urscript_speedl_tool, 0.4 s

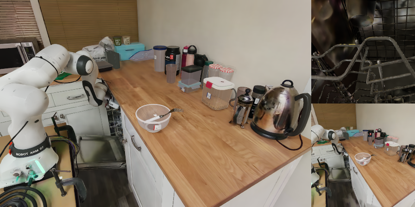R -241 710 1222, 83 54 14, -26 15 95, 0. Camera 484, 0 48 88, 100 0 0

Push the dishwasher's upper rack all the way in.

speedl(in_tool([0.057, -0.017, -0.118, 0.01, -0.01, 0.00]), a=5)
rq_move(255)
